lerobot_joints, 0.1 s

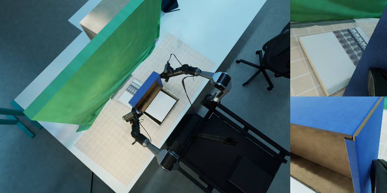R joints 5 105 -69 77 32 -72, 473 -142 159, 61 57 -55, 44 -82 -36, 0. L joints 1 99 -65 -77 38 77, 462 198 171, 65 -55 -53, -42 -83 36, 0. Camera 319 238 1218, 13 -16 -98, -78 -63 0
{"right_j1.pos": 5.3, "right_j2.pos": 105.4, "right_j3.pos": -69.2, "right_j4.pos": 76.8, "right_j5.pos": 31.9, "right_j6.pos": -72.3, "right_grip.pos": 0, "left_j1.pos": 0.6, "left_j2.pos": 99.3, "left_j3.pos": -65.5, "left_j4.pos": -77.2, "left_j5.pos": 38.3, "left_j6.pos": 76.6, "left_grip.pos": 0}

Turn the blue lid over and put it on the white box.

{"right_j1.pos": 5.8, "right_j2.pos": 99.8, "right_j3.pos": -68.0, "right_j4.pos": 63.6, "right_j5.pos": 35.8, "right_j6.pos": -55.7, "right_grip.pos": 0, "left_j1.pos": 1.0, "left_j2.pos": 94.0, "left_j3.pos": -63.7, "left_j4.pos": -65.7, "left_j5.pos": 41.6, "left_j6.pos": 61.5, "left_grip.pos": 0}
